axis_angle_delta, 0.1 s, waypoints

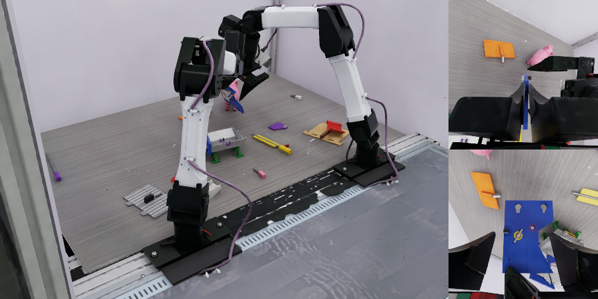R 418 -121 146, 30 -2 -96, -94 -20 -29, 89. L 417 -70 190, 90 -22 -37, 1 -85 53, 8. Camera -726 720 745, 71 -50 -50, -58 -82 0

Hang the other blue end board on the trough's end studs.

right position: -1.4 -0.2 5.1; rotation: 0.93 -0.07 -0.35 0.8; gripper: 8.9
left position: -0.1 -0.1 0.0; rotation: -0.97 0.24 -0.07 1.0; gripper: 0.0
